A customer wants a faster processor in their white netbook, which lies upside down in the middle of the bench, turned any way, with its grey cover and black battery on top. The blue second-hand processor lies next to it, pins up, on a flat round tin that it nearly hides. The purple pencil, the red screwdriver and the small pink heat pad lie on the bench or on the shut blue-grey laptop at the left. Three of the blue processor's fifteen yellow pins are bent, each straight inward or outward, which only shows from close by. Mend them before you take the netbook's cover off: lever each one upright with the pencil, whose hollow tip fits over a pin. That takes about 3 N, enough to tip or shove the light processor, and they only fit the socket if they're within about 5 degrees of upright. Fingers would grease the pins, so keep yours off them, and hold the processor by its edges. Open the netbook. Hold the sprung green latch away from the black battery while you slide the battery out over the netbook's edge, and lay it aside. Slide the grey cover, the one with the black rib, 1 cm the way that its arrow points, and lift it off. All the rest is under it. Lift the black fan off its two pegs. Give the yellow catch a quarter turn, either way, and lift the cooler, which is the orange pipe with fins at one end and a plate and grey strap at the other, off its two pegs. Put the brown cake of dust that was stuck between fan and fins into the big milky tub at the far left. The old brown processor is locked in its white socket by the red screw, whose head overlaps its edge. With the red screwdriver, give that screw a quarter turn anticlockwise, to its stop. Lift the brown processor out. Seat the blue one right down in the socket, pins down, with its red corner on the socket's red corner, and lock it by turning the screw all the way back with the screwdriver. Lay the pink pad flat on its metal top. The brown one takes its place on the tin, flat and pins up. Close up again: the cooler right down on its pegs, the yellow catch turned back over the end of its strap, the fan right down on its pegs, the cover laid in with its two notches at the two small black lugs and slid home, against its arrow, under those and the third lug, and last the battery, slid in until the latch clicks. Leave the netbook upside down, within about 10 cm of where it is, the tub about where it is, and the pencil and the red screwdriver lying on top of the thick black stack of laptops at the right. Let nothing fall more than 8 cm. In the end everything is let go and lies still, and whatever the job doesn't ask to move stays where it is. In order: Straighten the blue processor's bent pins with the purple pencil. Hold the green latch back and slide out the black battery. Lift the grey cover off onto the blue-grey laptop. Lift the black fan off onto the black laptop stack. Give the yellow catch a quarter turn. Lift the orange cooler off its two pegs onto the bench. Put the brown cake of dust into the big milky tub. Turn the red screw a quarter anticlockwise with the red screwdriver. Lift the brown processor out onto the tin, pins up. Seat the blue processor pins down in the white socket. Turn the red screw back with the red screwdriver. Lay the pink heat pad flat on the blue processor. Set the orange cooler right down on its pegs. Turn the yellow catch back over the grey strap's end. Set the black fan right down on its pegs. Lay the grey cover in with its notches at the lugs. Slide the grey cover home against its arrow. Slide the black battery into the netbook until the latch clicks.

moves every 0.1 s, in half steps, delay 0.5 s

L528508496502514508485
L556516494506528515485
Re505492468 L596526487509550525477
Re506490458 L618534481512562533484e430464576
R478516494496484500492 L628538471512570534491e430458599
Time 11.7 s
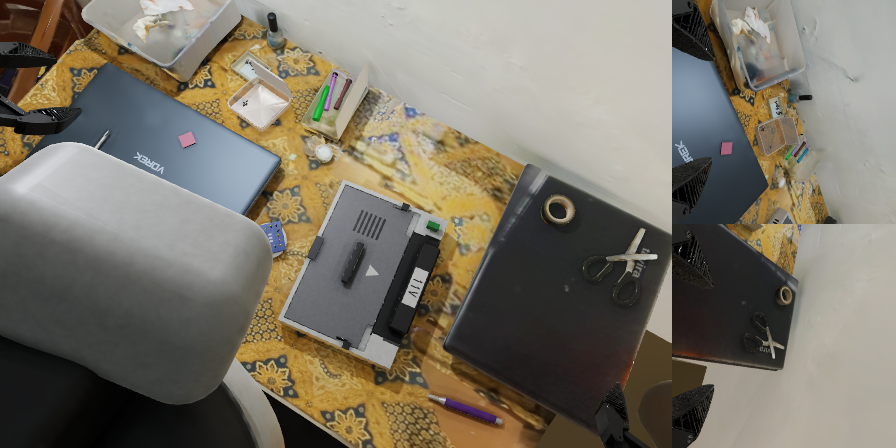C571 R599697264521558579597499475092e510691203 L403699372569559542552501414092e365679264

R459526496495468498492 L623542462512572534500
R437544490493450499477e504474426 L618542456512570534500
R421556487493438499481e517464412 L611540453513570536500
R413568480488432500470 L601538438513572536500
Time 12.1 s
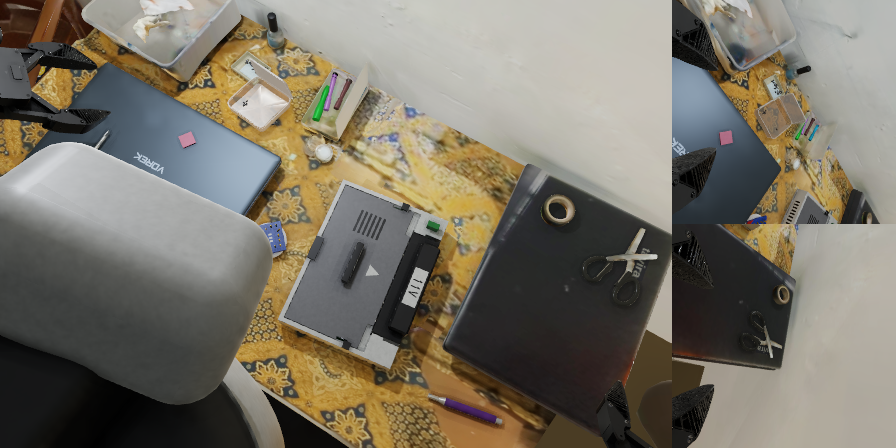C571 R599697264521558579597499475092e511690199 L419703371569568526523514404070e359676273

R408570483487430501479 L590540431513572536500
R409566485488428500470e550456451 L574542415512570537500
R409564485490428499479e560452457 L563542405513570536500
R409568480487428498475 L559540393513570536500
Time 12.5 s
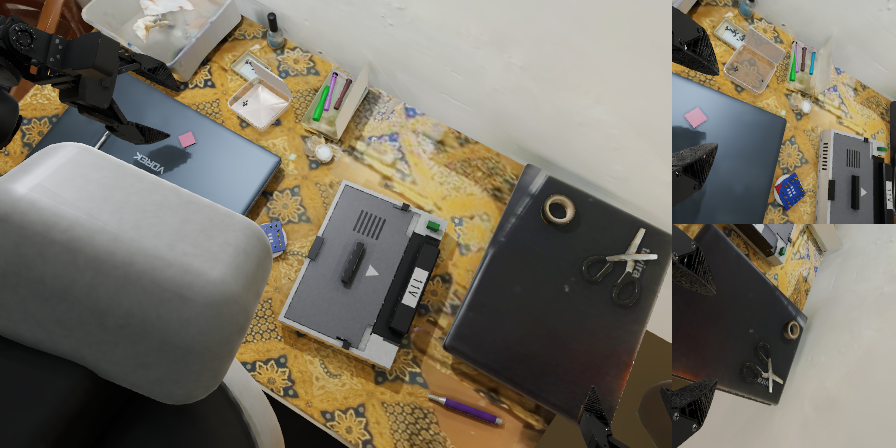C571 R587703264495560580599495510073e513686188 L443711362556583501469522407068e351667298

R404568485488426500483 L557540385512572534500
R420576492491444500490e550476504 L560554395508560526500
R434586496494464501500e537480500 L556570413506544519500e605542519
R457578490494482501500 L535568448502522512500e563518515
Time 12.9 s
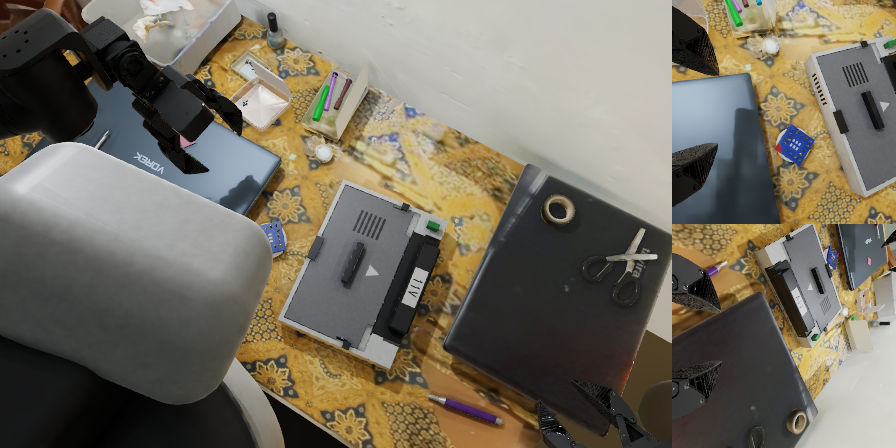C571 R568715261458566563581495559040e521679179 L458719347529595489425516436068e360662324

R481560495497494502500 L512556481500508504500
R498528501e513490499 L502530499
R498508501e512488493 L499510498
hold
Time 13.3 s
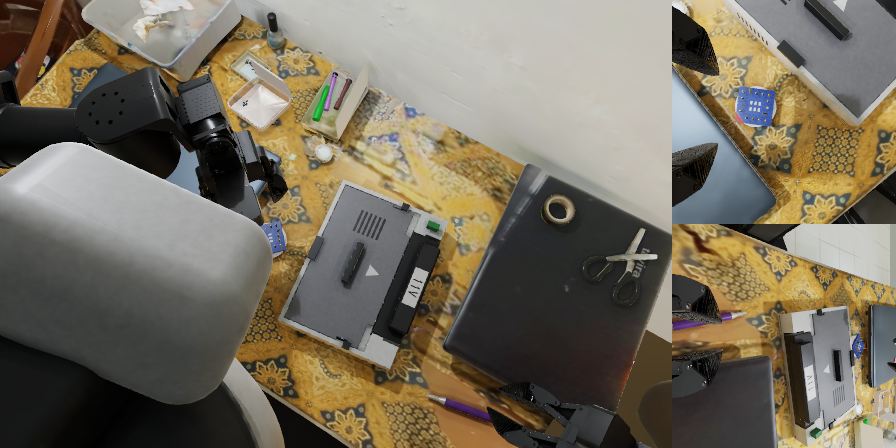C571 R551733259438570536549499587025e531674179 L469732326504599489403501474068e379669333

R496502498
hold
hold
hold
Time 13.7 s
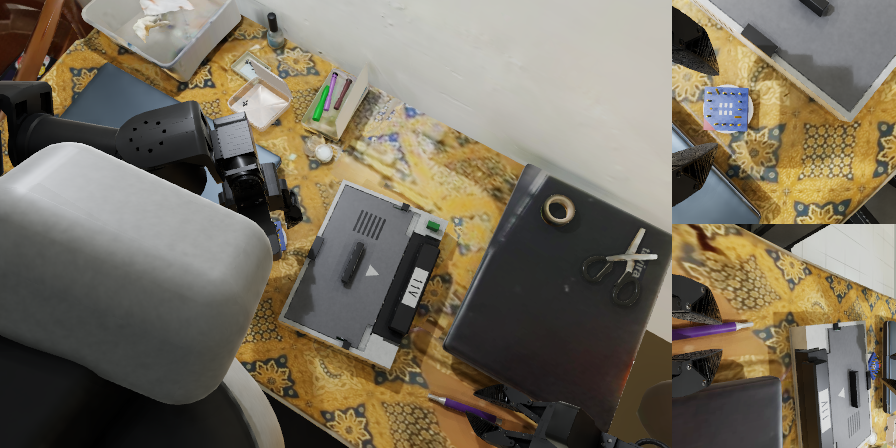C571 R550738259437570535548500588025e533673179 L470737325502599489403500476068e383671334

R494512497506502510500 L501518497503502501500
R491524492513504523500 L501534497
R494536494507504517500e520500519 L499538494
R500538500501504506500e527490512 L497534499
R503520498500500500475 L497520499501500502470e504492511
R499508498500500500475 L497506499501500502470e504488516
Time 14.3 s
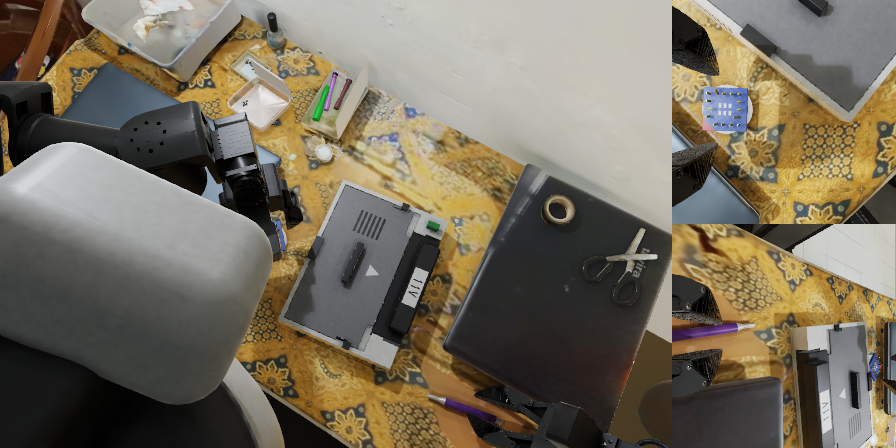C571 R549738258435567536548499588025e534673180 L471738326502600491403500477068e384671333

R504500502500500500484e514488497 L500498504500502500477
R503500501500500500490e514488497 L502498503500500500484
R502500499499498498490 L500498504502500499484
R498500501500500500490 L500498504502500499484
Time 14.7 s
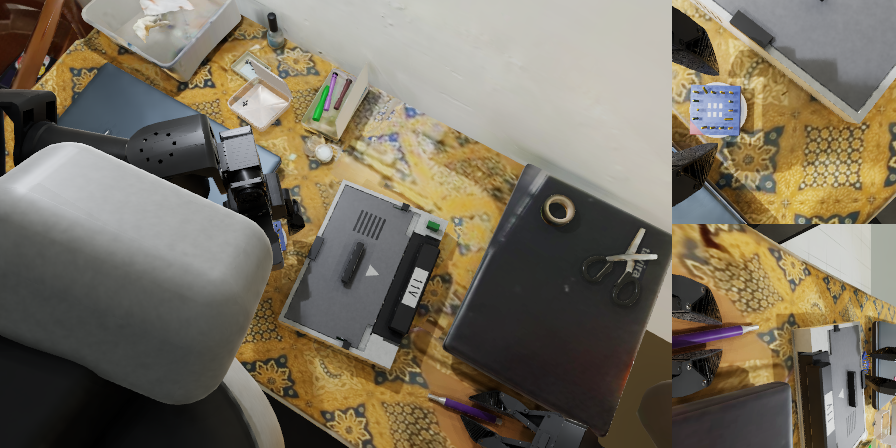C571 R548745257431561540550500587017e537673182 L471745324502600490403499477062e384672333

L499496503
L501498502
hold
hold
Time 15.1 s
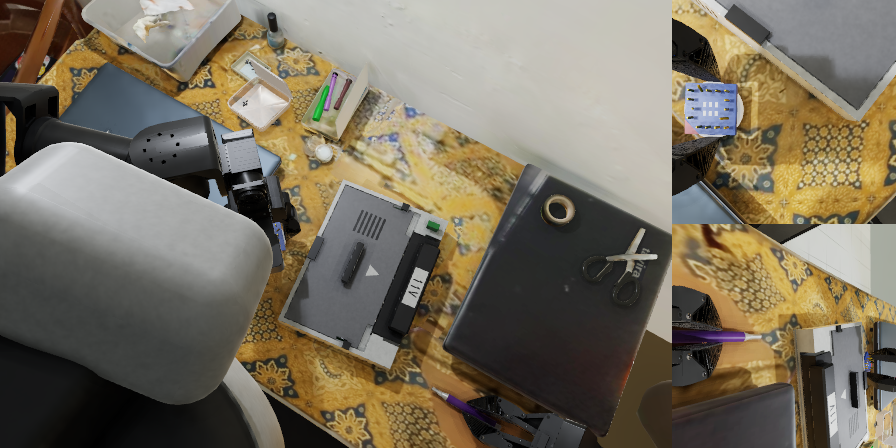C571 R548745257431561539550500587011e538672182 L471745325501600490403499477055e384671334

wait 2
L501498502500500500514
L501496502500500500507
L501494502
L500492500
L500494500500500500476
L499498503500500500476e503486514
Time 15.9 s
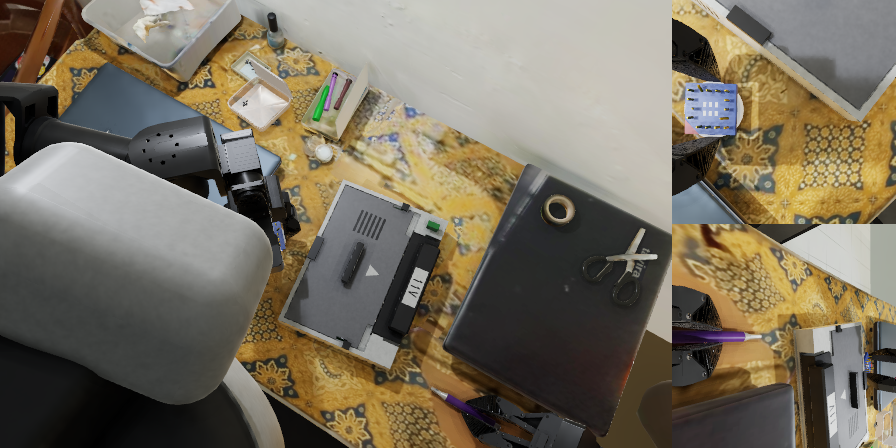C571 R548745258431561540550500587011e538672182 L470745325502600491403500477056e384671334

L499498503500500500482e503486514
L498500504501500502488
L498500501500500500488
L498500501500500500488
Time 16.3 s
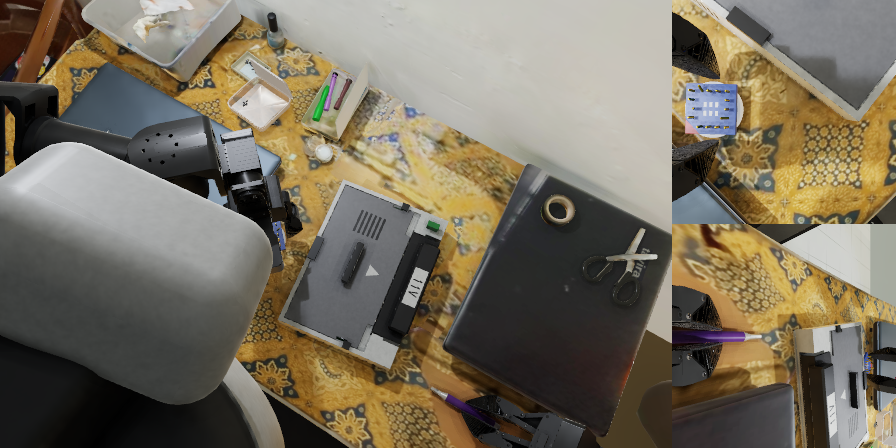C571 R548745258431561540550500587011e538672182 L471744324502600491403499478057e385671335

hold
L501476502
L501452502
L525418504500508500490
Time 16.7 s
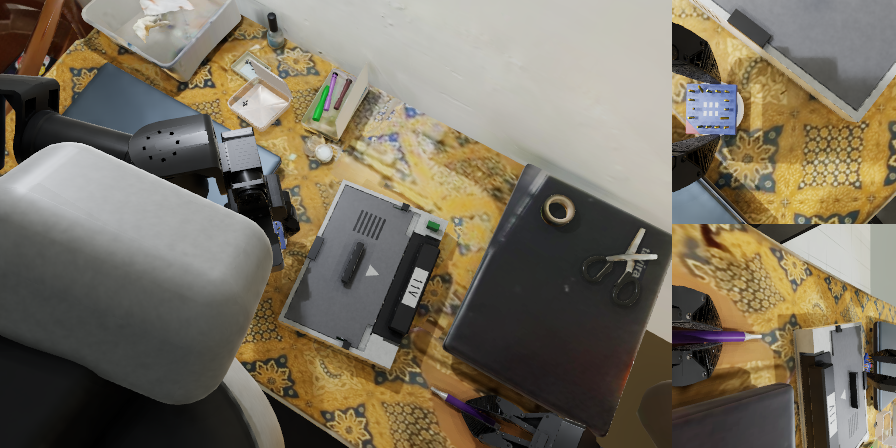C571 R548745258431561540550500587011e538672182 L471744325502600491403500478051e385669336

Re518482495 L543400508500516500490
Re522478494 L578426511502542495490e572468546
R499504494 L591464511500562496490e591460547
R496504498 L589488516502568499490
R500500500 L590496518502568499490
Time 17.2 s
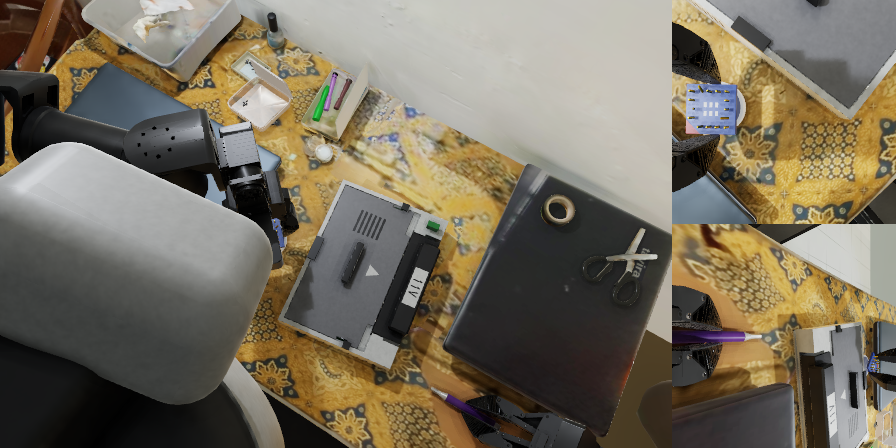C571 R548745258431561540550500587011e539671182 L471736324499599490402497480051e388667339

L591498515500566500490
Re513488499 L590498513500566500490e629446510
Re515486498 L592500512500566500490e640436496
L590502518504568502490
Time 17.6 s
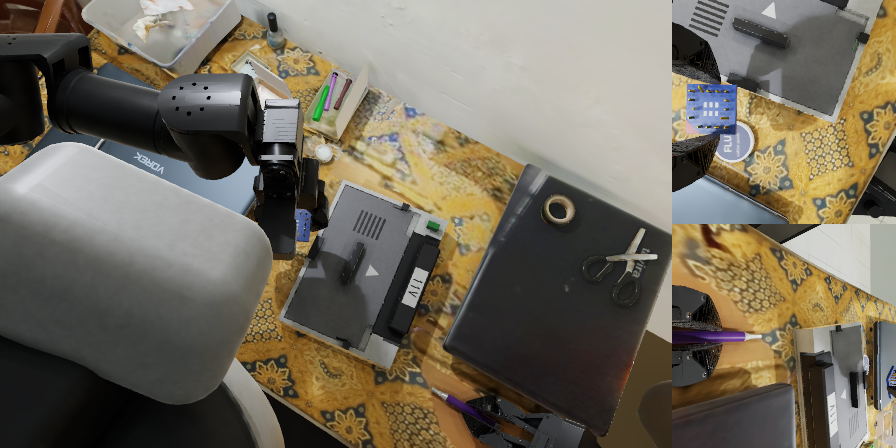C571 R548745257431561540550500587011e541669181 L489726325497599490403499526051e407661346

L574530513501544502490
L556556510501520502490
L521554509502506503490
L505534502
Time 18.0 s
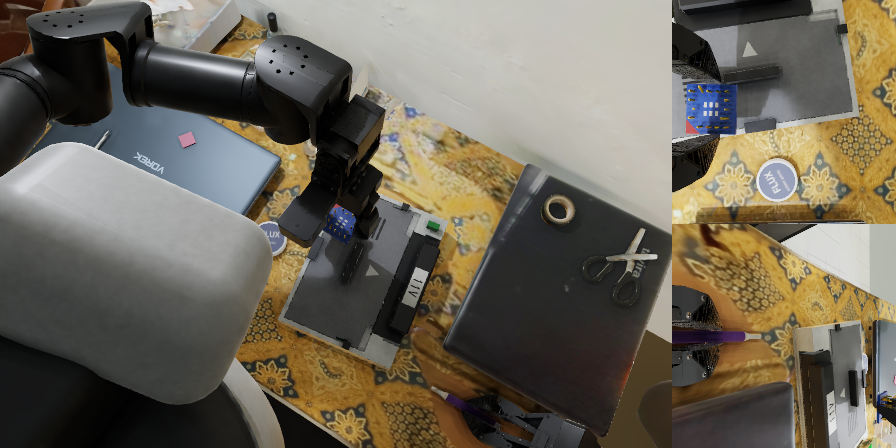C571 R549745257431561540550500586011e542668181 L505726326493599491424501565051e428654346

R499474503 L499516503500500500514
R499450503 L497506499500500500514
R498414505 L499494498500500500511
R494390506e524420450 L499486498500500500505
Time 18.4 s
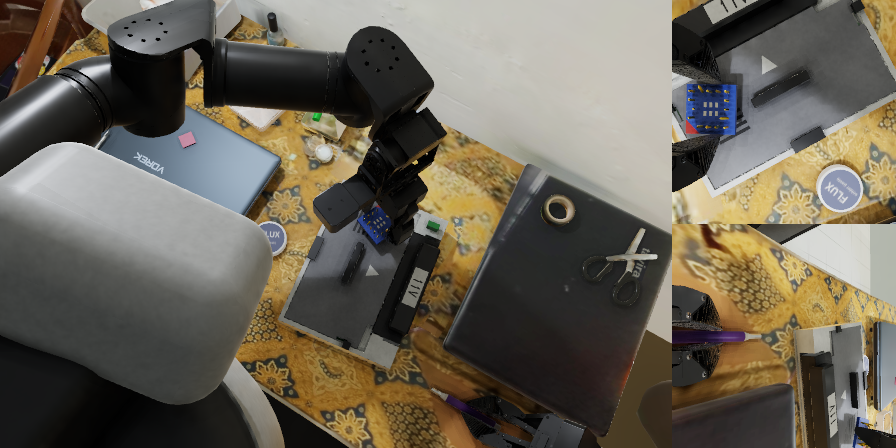C571 R548745257431561540550500587011e543666180 L517735328490599493441500580051e447649339

R489378518503492494490 L500472500491488500500
R486380524503486489490 L503462501482476501500
R476422555511468475490 L502474508472458504500
R469464584520452461490e537510553 L501492506463446507500
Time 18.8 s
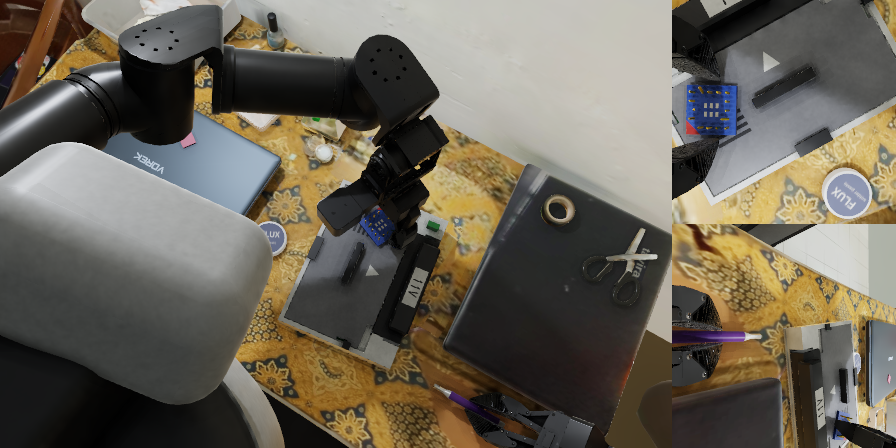C571 R549735259431560540551500586011e545660176 L517736328490599494441499581063e449649338

R464482599525446458490e529546576 L498504505458442508500
R466482607527446459490 L498504504458442508500
R468484606526446457490 L498502504458442508500
R468482606526448457490 L498504504458442508500
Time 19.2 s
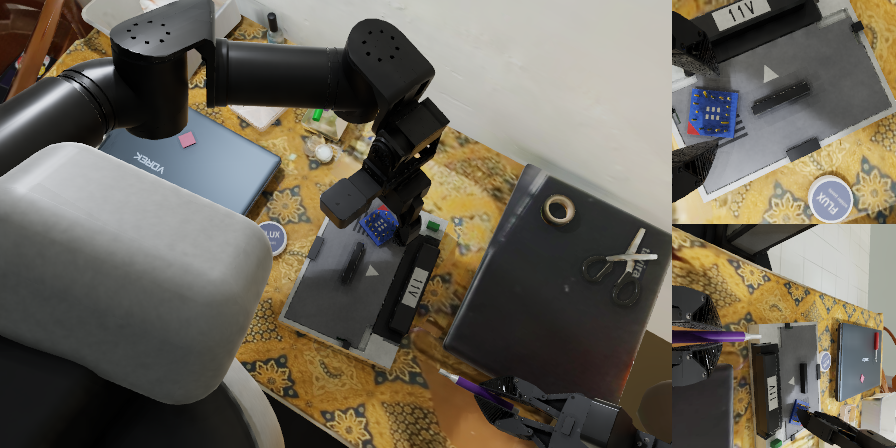C571 R547713265433566535540492591011e551650173 L517730327491598480429508569064e447650339

R468482606525448458490 L498504504458442508500
R468484606525446458490 L498502501457442506500
R468486606525446458490e516502617 L500500500457442506500
R470486605524448457490e518486614 L498500501457442506500
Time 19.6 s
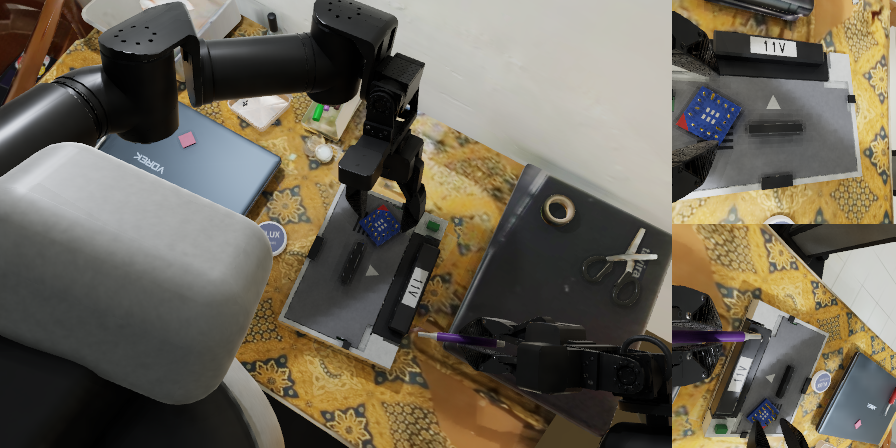C571 R539712287447582522491469595011e556658192 L518730327504584446405519524064e439655340

R472486601524448457490 L498500501460444507500
R468486601522448458490 L496500500460446507500
R462502600517458465490 L496508498470460503500
R455516599515466473490e482482598 L495520498479474503500
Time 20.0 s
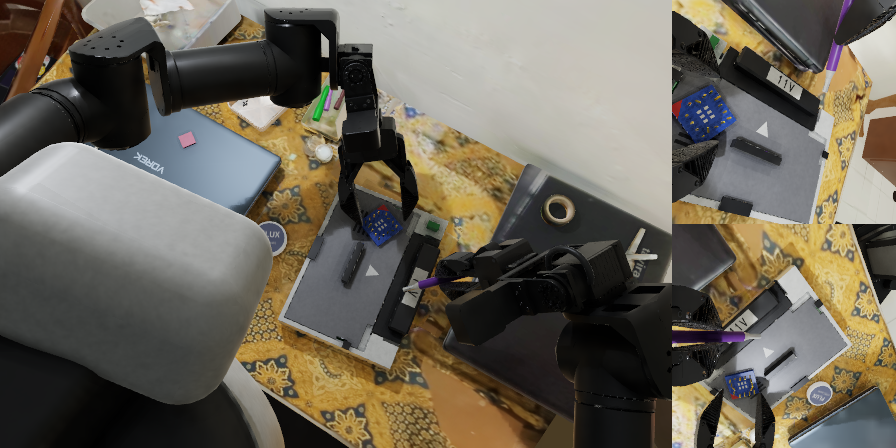C571 R533710308466592520447463576011e557663215 L519730327527565429404515476064e427662341

R458536563508482486490e484490557 L499526498489486501500
R468546529502496495490 L499532503
R477542504 L500520500500500500474
R483530494 L500508500500500500474
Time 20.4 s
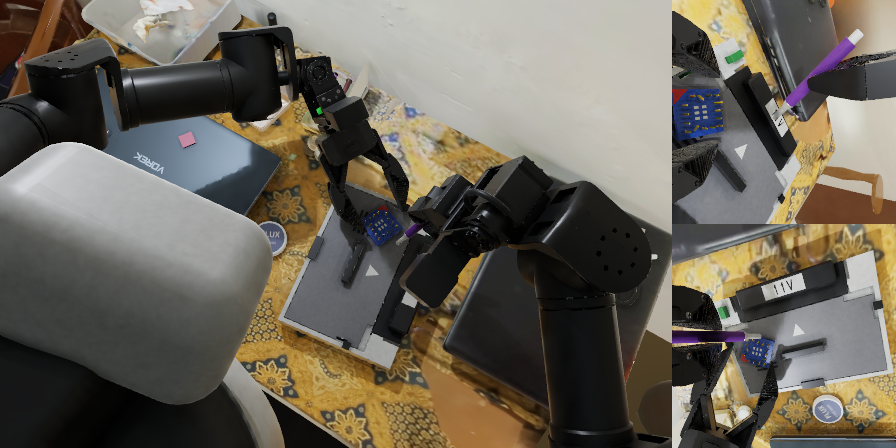C571 R528709326483595525418472551011e557662233 L519731327548550428416503445064e416668340

R493516495 L500502500500500500480
R496506498 L498504501500500500488
L498504501500500500488
L498504501498500501488
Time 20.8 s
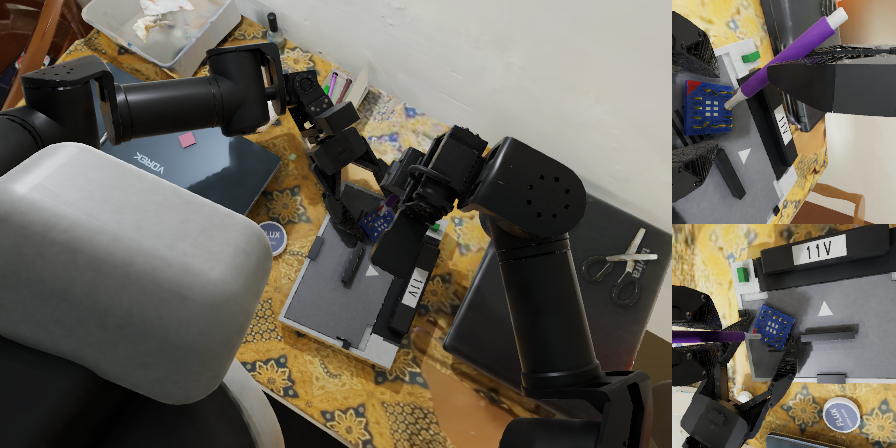C571 R521716334487595528413476543011e554662243 L519736327552547429420500441059e414671338

L498504501
L498504501
L498504501
L498504501
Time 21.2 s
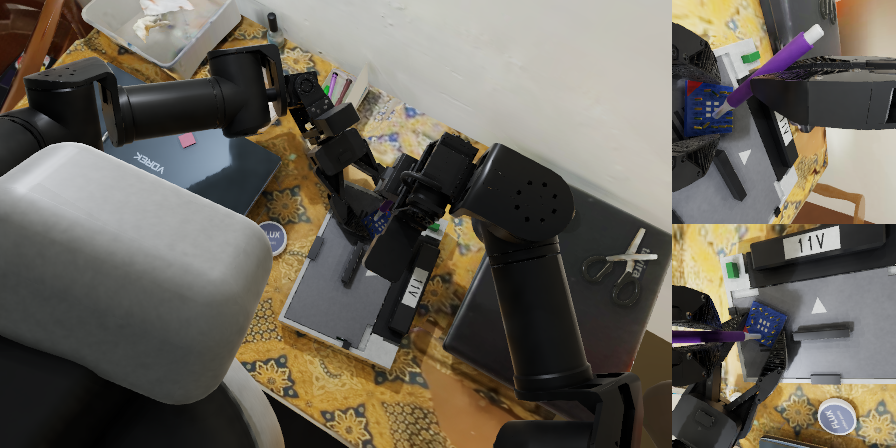C571 R520718334487595527413476544011e553663242 L519736327552547429419500441051e415671338

L498504501
L498504501
L497504502
L497504502
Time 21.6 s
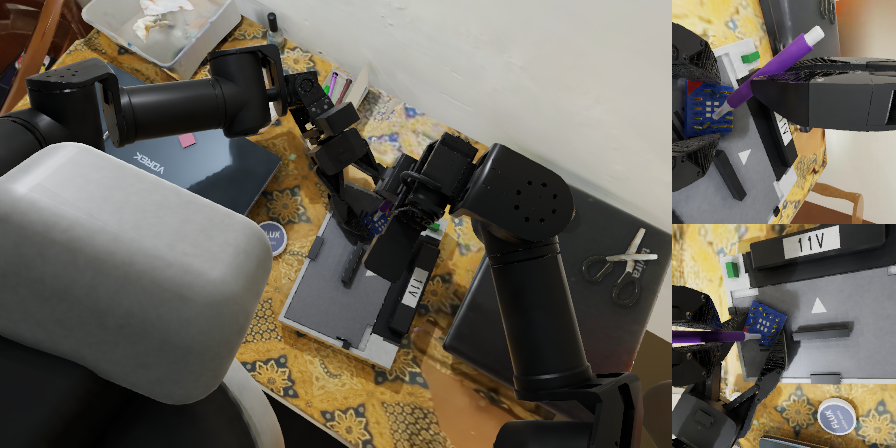C571 R520718334487595527413476543011e553663242 L519736327552546428419500441051e415671338

L497504502
R499502498 L497504502
R498506497 L498504501
R497506495 L498502501
R497506495 L498502501
R498506497 L498502501
R498506497 L498502501
R499504498 L498502501
L498502501
R500502500 L498502501
R499504498 L497502499
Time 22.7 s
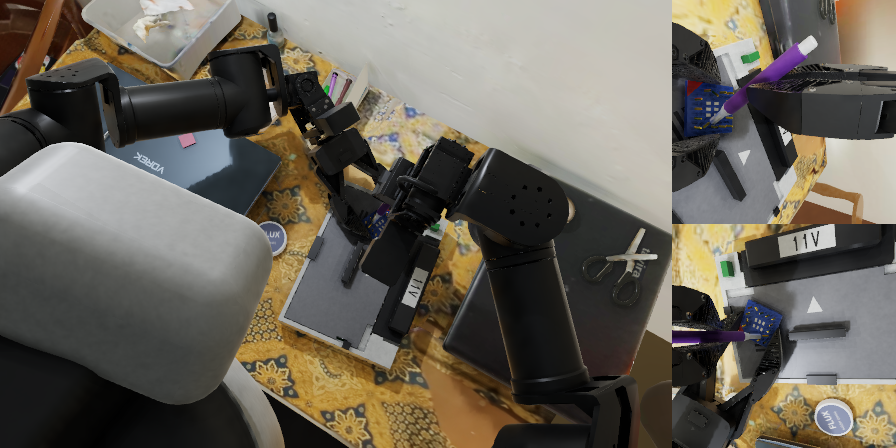C571 R519719333487595527413476543011e552664241 L519736327552546428419500441051e415671337

R499504498 L497502499
L498502501
R499504498
R499506498
R499506498
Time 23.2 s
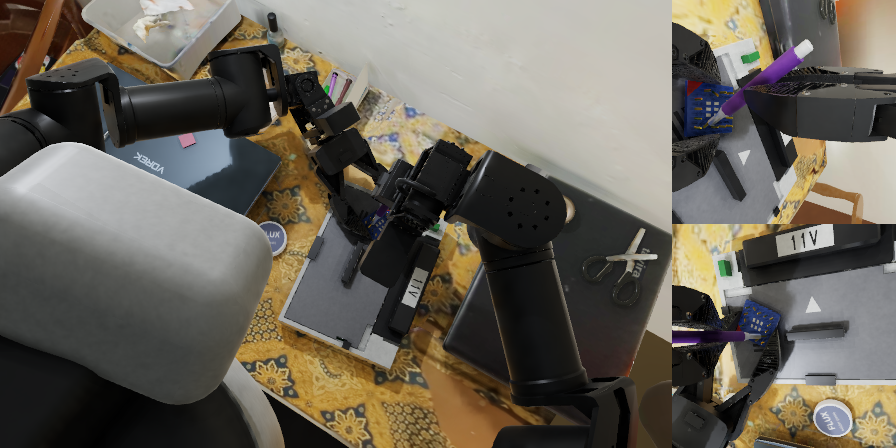C571 R519720333487595528413476544011e552664241 L519736327552546429419500441051e415671337

hold
hold
hold
hold
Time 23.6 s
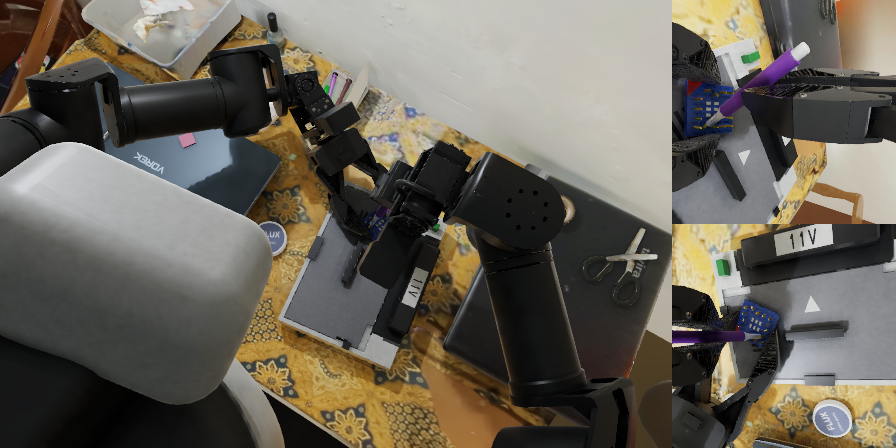C571 R519721332487595528413476543011e552665241 L519736327552546429419500441051e415671338

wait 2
R496502498503500498490
R493504495508498493490
R489498493515498482490
R488492491519500473490
R484492488523500471490
R484494488523500471490
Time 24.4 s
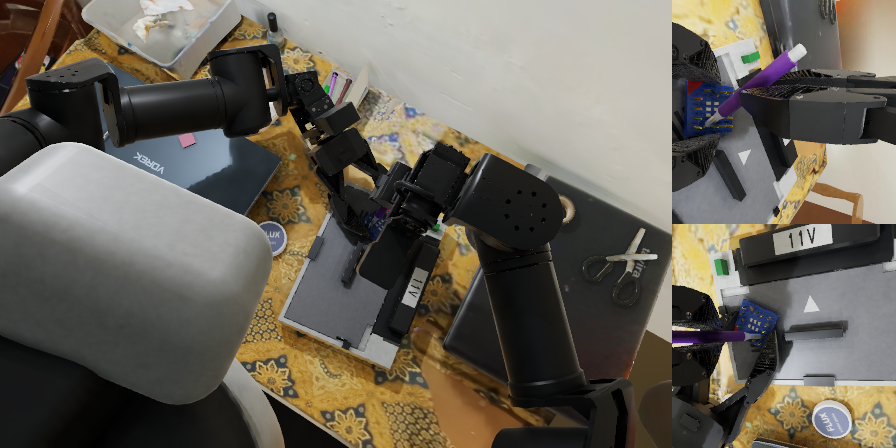C571 R518722332488595529413476543011e551666239 L519736327552546429419500441051e415671338

R484496488521500472490
R483498487521500472490
R485500486519500473490
R486502487518500476490
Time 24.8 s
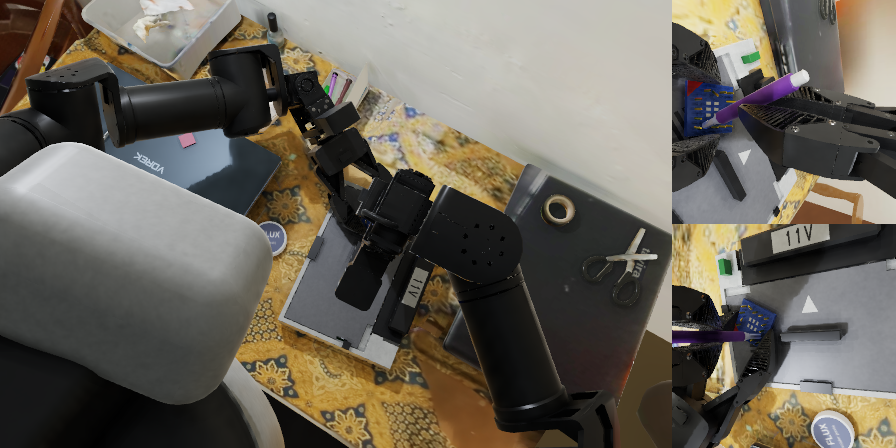C571 R516721331503591540410485540011e550670234 L519736327552546429419500441051e415671338

R489502488514500480490
R491504492510500485490
R494504494505500493490
R498502497
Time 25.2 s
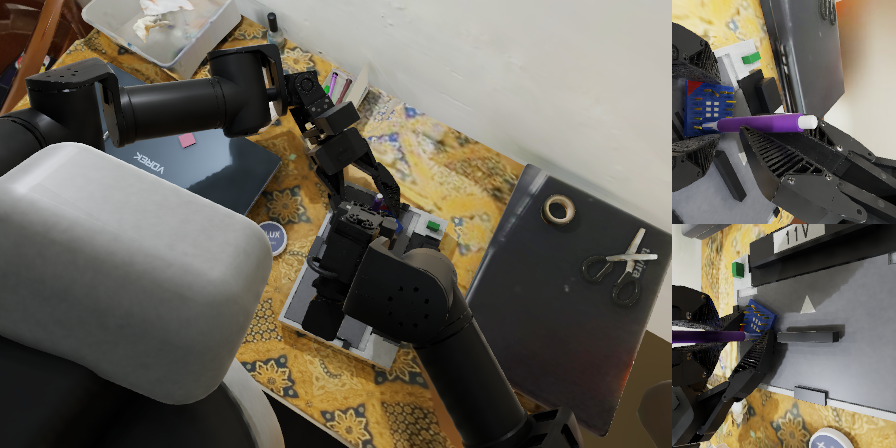C571 R513720329521581554408498539011e546675227 L519736327552546429419500441051e415671338

R498496497
R498492497
R499486498
R500482500
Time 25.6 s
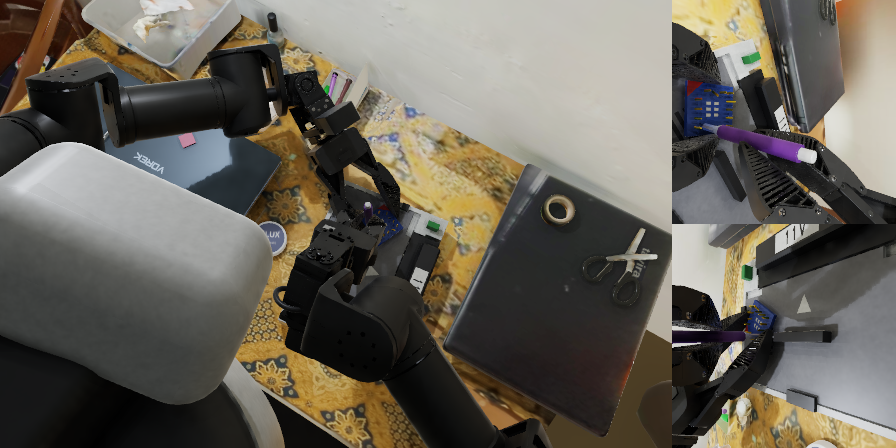C571 R511720327530574561408505539011e543678223 L519736327552546429419500441051e415671338

R500478500
R500476500
R504482502503488494490
R505488504504474486490
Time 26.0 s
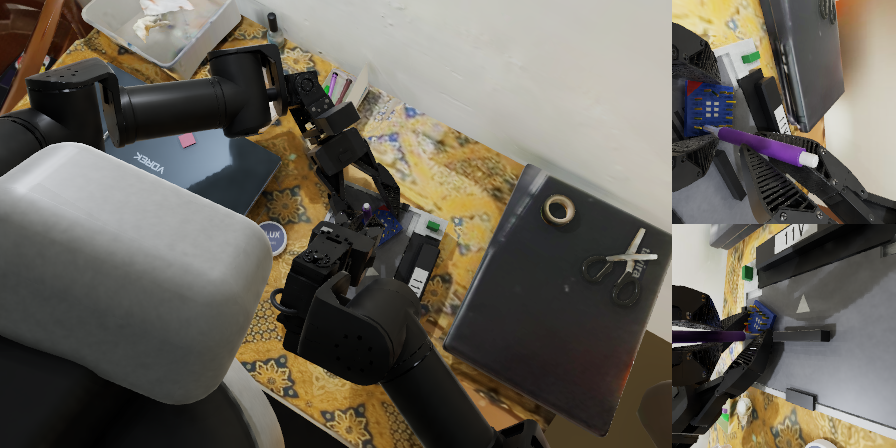C571 R511719327530574560408505539011e543678223 L519736327552546428419500441051e415671338

R512496500505460476490
R513496502508448470490
R515496498509444467490
R512494498511444466490
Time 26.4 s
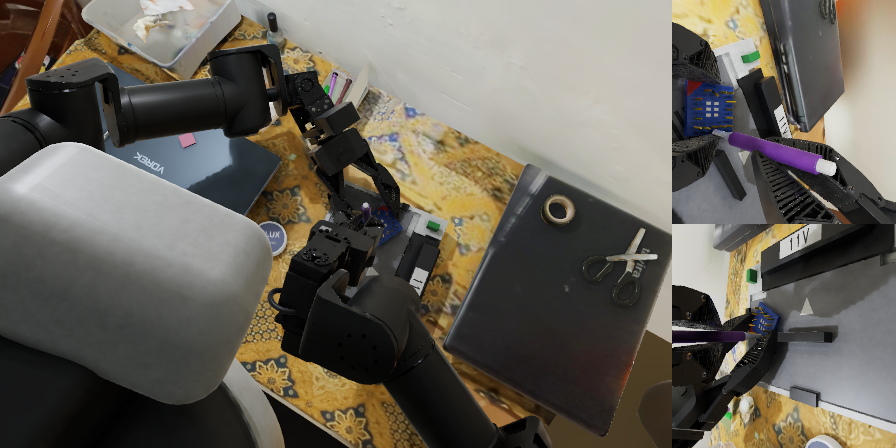C571 R510716326528574561407506536011e546676223 L519736327552546428419500441051e415671338

R511496499508454470490
R507498496505462476490
R505500502504478486490
R510504501502492492490
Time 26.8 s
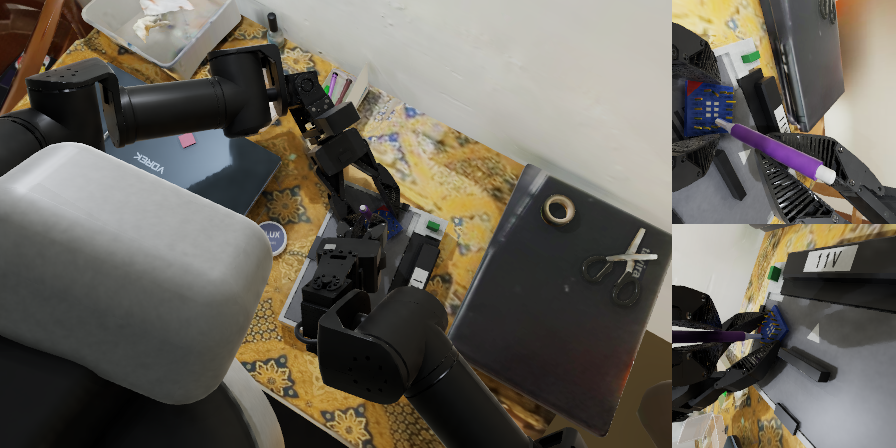C571 R512717326517566573403523502011e554668219 L519736327552546428419500441051e415671338

R505506504
R507506505
R506502506
R503498505
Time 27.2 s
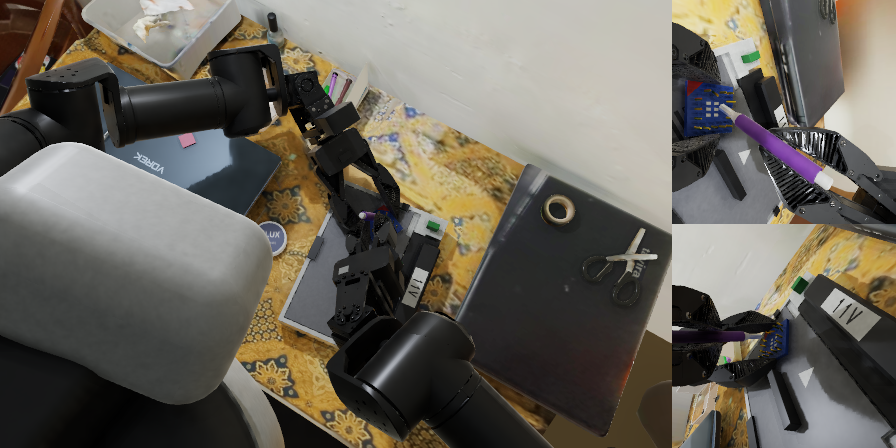C571 R513717326507561579411540477011e561660215 L519736327552546428419500441051e415671338

R502496503
R502496503
R502496503
R502496503
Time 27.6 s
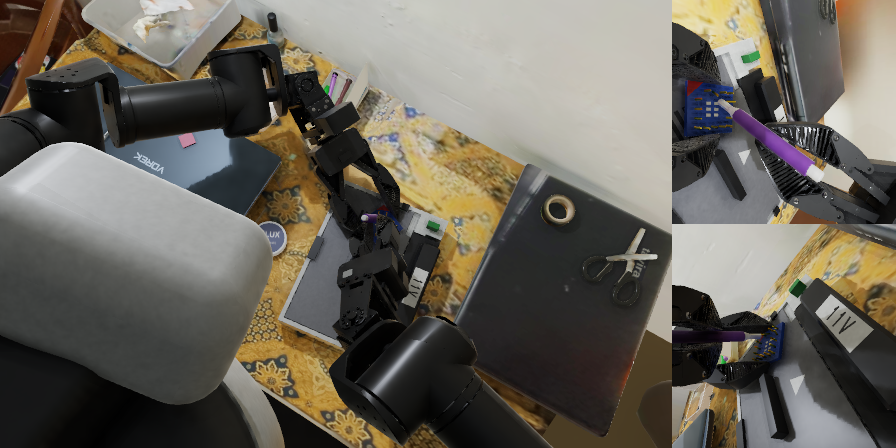C571 R514719326507561579412540477011e561659215 L519736327552546428419500441051e415671338

R502496503
R502496503
R502496503
R501496502
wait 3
R501500502495498498490
R501502502490496494490
R504498507495496496490
R504500507
R505504502
R502506499
